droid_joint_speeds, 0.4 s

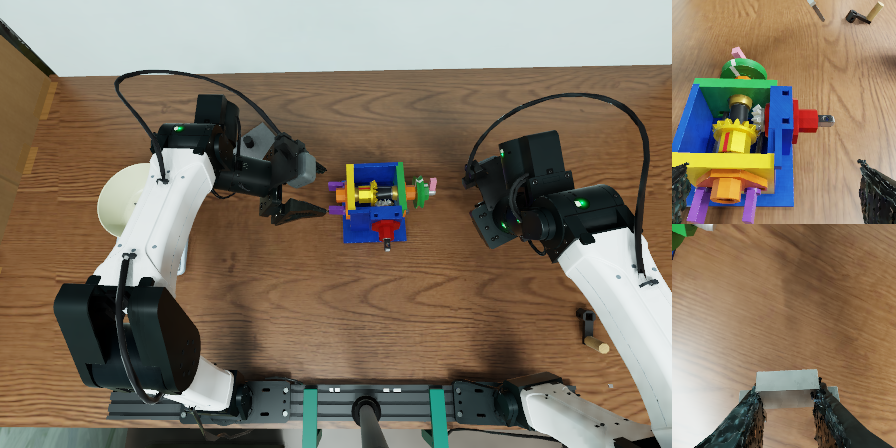R joints 13 79 67 -56 7 -17, 306 -205 185, 39 -4 -92, 42 -88 21, 23. L joints -3 101 84 -66 60 82, 336 88 224, 2 -86 -50, -100 -3 1, 70. Camera 68 33 799, 34 4 -94, 0 -100 -4

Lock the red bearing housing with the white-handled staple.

[0.96, -0.09, -0.24, 0.80, 0.76, 1.10, 1.00, 0.00, 0.00, 0.00, 0.00, 0.00, 0.00, 0.24]
